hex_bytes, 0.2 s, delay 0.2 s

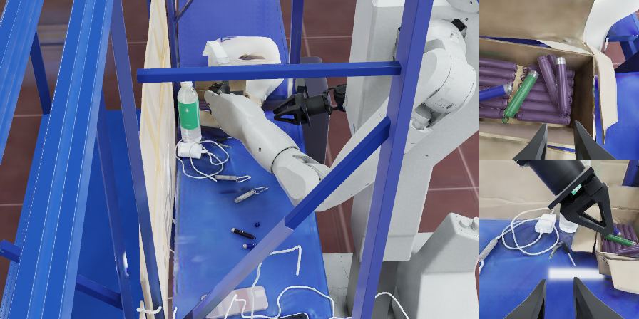R 114 1451 1784, -97 25 -5, -5 0 100, 23. L -24 1475 1853, 16 71 69, 99 -14 -8, 23. Camera 1564, 0 68 74, 100 0 0

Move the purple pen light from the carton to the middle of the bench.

800800800800800800BF78278148568057DF823C00
